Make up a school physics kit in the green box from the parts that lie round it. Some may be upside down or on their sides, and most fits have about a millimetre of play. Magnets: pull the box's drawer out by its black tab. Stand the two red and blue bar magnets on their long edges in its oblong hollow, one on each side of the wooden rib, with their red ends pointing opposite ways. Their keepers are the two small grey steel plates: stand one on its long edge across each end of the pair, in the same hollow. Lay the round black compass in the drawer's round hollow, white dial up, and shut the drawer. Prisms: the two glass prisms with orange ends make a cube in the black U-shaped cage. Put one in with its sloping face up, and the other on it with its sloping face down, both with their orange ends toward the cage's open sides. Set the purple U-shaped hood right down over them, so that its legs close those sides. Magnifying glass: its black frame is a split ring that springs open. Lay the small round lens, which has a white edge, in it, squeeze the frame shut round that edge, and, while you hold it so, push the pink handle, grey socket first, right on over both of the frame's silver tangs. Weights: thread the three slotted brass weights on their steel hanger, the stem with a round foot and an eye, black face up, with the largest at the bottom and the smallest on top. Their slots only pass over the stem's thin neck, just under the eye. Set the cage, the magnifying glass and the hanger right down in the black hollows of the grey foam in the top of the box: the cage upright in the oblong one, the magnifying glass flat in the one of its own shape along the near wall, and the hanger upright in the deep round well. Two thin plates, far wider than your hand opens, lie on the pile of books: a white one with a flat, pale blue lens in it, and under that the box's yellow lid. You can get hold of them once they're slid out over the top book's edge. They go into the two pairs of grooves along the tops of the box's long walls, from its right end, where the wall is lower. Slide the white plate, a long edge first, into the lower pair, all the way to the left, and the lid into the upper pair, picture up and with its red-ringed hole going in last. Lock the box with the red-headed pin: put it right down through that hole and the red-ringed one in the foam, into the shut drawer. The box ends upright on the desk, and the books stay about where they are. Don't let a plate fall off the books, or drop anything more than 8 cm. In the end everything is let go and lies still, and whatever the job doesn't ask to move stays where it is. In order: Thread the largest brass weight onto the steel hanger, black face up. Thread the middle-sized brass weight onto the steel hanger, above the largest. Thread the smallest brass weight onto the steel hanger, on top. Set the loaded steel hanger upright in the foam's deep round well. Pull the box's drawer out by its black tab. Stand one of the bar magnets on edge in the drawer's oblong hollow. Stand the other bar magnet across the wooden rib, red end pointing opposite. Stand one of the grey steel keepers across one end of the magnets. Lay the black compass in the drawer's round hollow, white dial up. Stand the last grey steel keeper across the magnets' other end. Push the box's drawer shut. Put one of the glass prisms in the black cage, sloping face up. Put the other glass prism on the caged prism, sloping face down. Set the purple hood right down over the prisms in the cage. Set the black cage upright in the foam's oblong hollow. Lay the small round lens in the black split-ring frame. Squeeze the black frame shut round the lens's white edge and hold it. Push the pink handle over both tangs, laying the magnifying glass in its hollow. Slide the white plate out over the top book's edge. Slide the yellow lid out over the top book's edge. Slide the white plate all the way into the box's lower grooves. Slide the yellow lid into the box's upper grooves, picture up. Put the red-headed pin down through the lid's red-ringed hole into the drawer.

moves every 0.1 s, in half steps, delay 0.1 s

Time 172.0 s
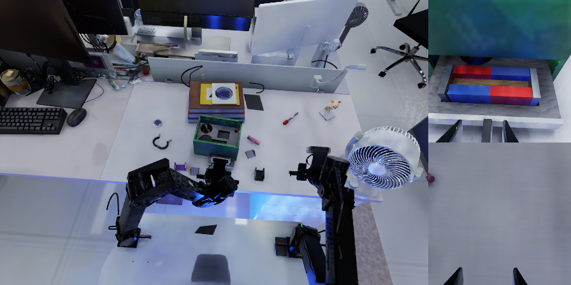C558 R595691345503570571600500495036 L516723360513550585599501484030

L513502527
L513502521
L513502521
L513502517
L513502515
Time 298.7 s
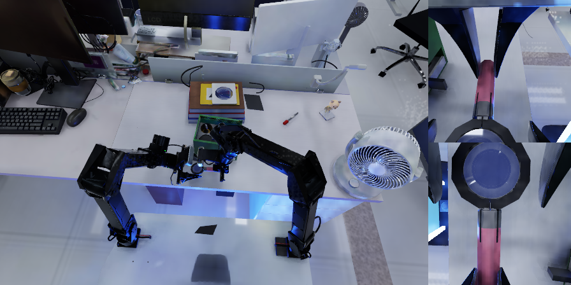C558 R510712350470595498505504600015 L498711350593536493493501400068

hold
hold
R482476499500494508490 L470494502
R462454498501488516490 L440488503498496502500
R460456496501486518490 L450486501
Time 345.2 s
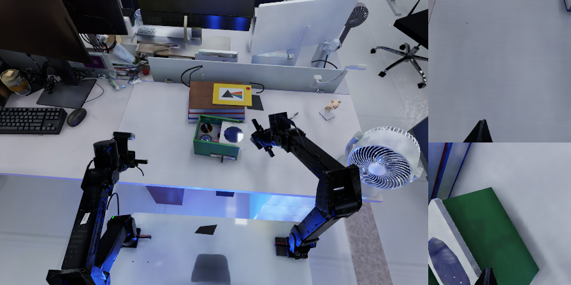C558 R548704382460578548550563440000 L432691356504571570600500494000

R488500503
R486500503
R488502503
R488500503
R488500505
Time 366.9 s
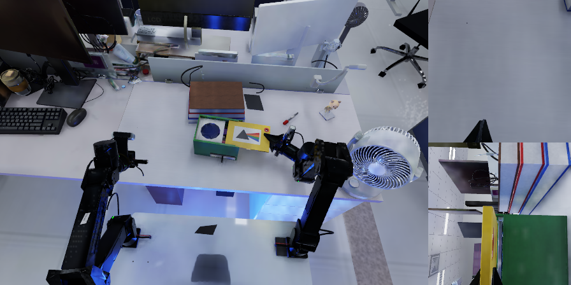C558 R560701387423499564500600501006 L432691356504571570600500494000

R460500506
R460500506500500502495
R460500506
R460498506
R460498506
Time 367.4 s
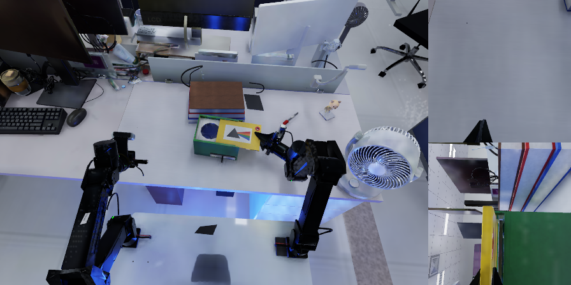C558 R550701389424499564500600501006 L432691356504571570600500494000

R462498506
R466498506
R472500503500498502495
R484500503
R488498503
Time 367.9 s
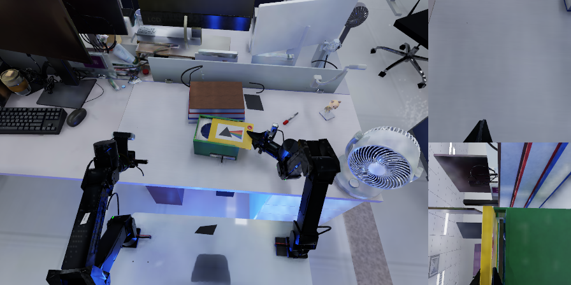C558 R543701390423499564499600501006 L432691356504571570600500494000

R486498503
R482498503
R482498503
R484498503
R488498501
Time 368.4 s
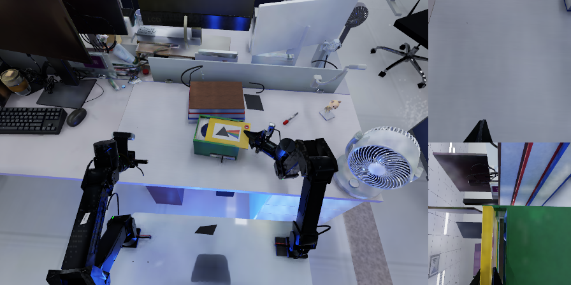C558 R540701391423499564499600501006 L432691356504571570600500494000

R494500500
hold
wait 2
R498498500500498502514
R498498500500498500511
R498500498500498500507
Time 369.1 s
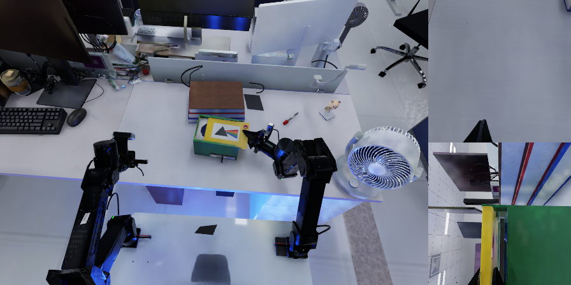C558 R539701391423498564499600501012 L432691356504571570600500494000

hold
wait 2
R520500497
R540502494
R552500493
R550496491
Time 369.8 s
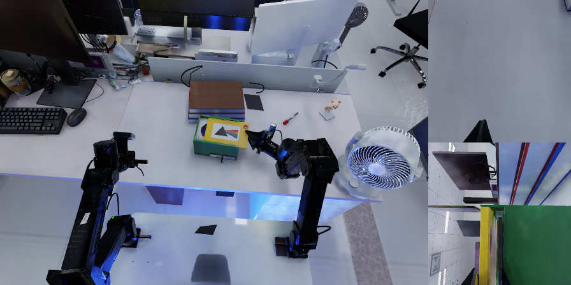C558 R544702390423499563499600500016 L432691356504571570600500494000

R530496492502500498484
R514496495500500496484
R504496498
hold
hold
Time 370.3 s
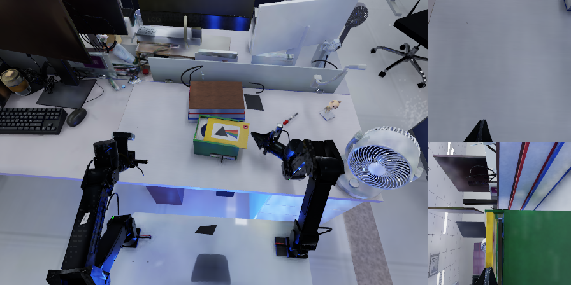C558 R549701389423500564500600500000 L432691356504571570600500494000

hold
R492498502
R482498503
R472498505
R470498508
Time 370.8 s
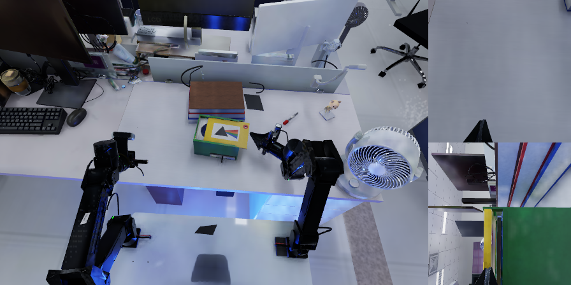C558 R546701389422501563500600500000 L432691356504571570600500494000

R470498510
R472500507
R476502507
R482502505
R484504505
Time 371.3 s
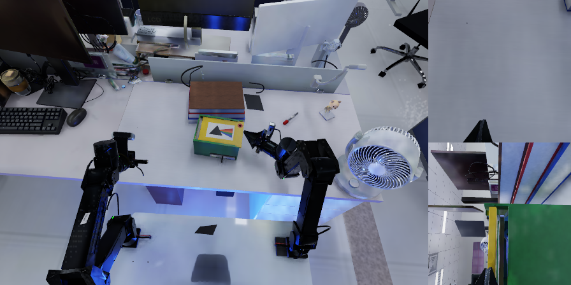C558 R540701390422500563501600501000 L432691356504571570600500494000

R484504505
R486504505
R486504505
R486504505
R490504503
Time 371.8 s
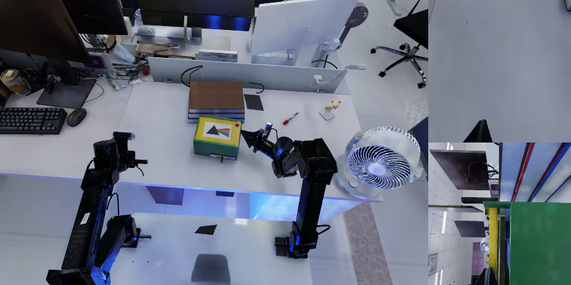C558 R538701391423500564501600501000 L432691356504571570600500494000

R492504500
R492504498
R492504498
R492504498
R492504498
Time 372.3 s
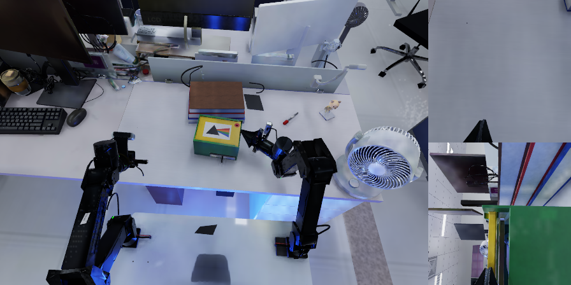C558 R538701392424500565501600500000 L432691356504571570600500494000

R492502498
R492502496
R492502496
R492502496
R519498481502498496500
R544496464506500492500
R543492472506500494500
R542492500513510483500
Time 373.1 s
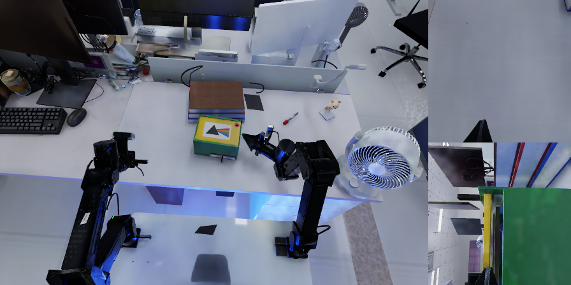C558 R540702387422502563503600500000 L432691356504571570600500494000

R536496508519512471500
R537504514520514465514
R539510520520516463509
R537512522520516463505
R537508524522516461500
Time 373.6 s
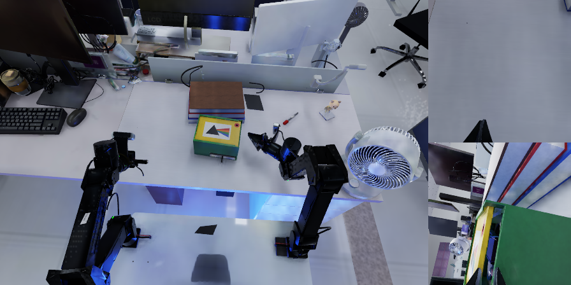C558 R546702388427510568526596513009 L432691356504571570600500494000

R537506524520516461500
R537506522520514459500
R539508522518512459506
R539508522516510457506
R539506522516510457500
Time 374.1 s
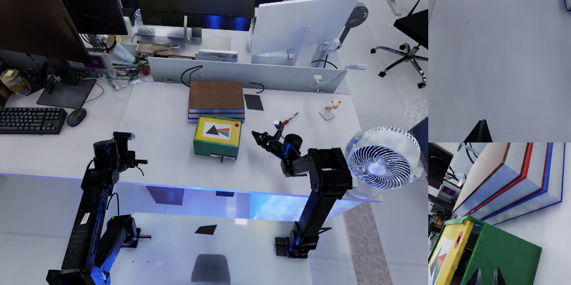C558 R551704392436521574554580524012 L432691356504571570600500494000

R537506522514508457500
R537508520514508457500
R539508520512506457500
R539506520512504455500
R539504520512504455500
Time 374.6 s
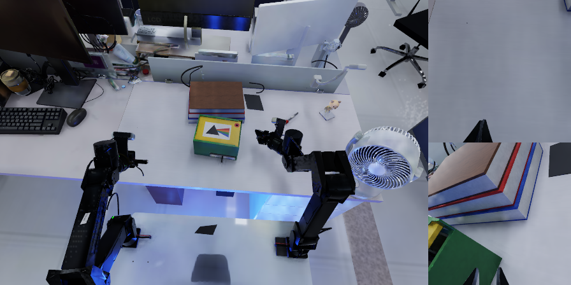C558 R557706396446533578577556530014 L432691356504571570600500494000

R537506518510502455508
R537506518508502456508
R537506518508500456500
R537504518508498456500
R535504516506498456500
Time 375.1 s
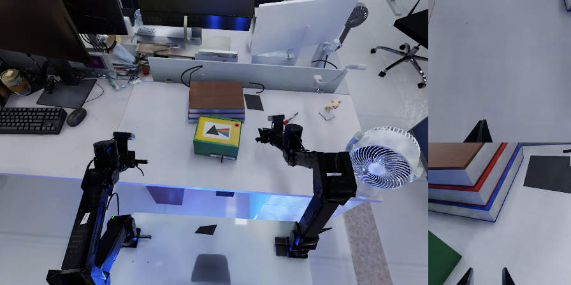C558 R562708400457545578590521537021 L432691356504571570600500494000

R537506516504496456500
R537506516502496458500
R535506514502494458500
R537510514500494456508
R537512514500492456508
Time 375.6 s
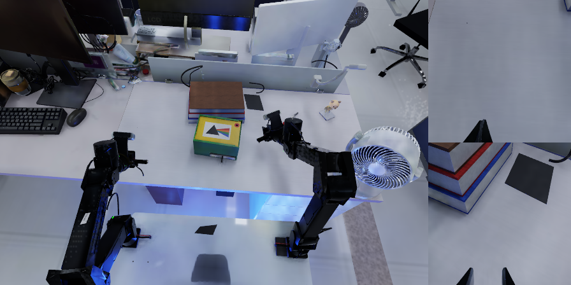C558 R567709403467554577590493543023 L432691356504571570600500494000

R537512514498492456500
R535512512498490458500
R535510512496490458500
R535510512496488458500
R535510512494488458500
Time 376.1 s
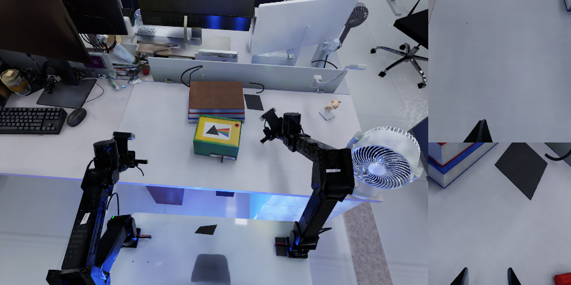C558 R571711406478564573577466553028 L432691356504571570600500494000

R535510512494488458500
R535510510492486460500
R535510510492486460500
R535510510492484460500
R537510510490484460500
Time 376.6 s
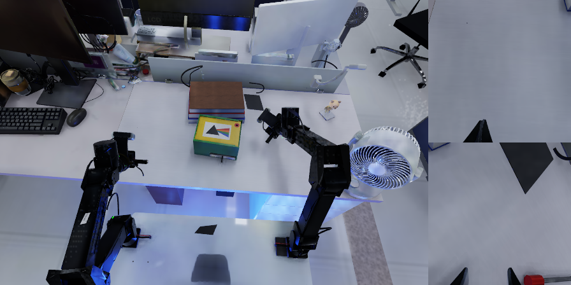C558 R576713409488573568555448565028 L432691356504571570600500494000

R534508508488484461500
R534508508488484463500
R534508508488482463500
R534510508488480463500
R536508506486480463500
